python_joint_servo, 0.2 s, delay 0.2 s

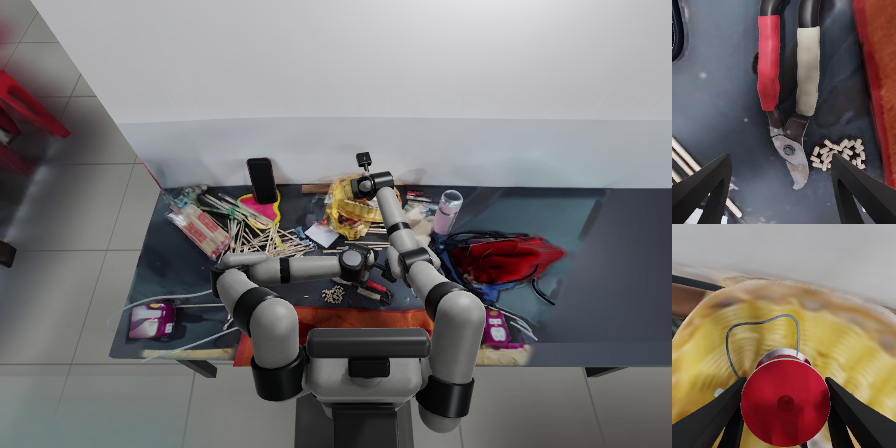R joints -33 -13 -6 -55 8 57 0, 645 -36 82, 51 19 -84, 23 -97 -8, 48. L joints -46 29 -80 -120 -37 59 -77, 331 -21 86, 0 -2 -100, -91 41 -1, 62. Camera -145 35 1221, 50 1 -87, -1 -100 -2
right.servo_j([-0.583, -0.235, -0.108, -0.958, 0.140, 0.988, 0.002])
right.gripper.move(0.048)
left.servo_j([-0.805, 0.508, -1.389, -2.094, -0.641, 1.029, -1.343])
left.gripper.move(0.062)

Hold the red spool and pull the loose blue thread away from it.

right.servo_j([-0.583, -0.235, -0.111, -0.955, 0.142, 0.996, -0.010])
right.gripper.move(0.037)
left.servo_j([-0.807, 0.477, -1.419, -2.075, -0.659, 1.030, -1.338])
left.gripper.move(0.063)
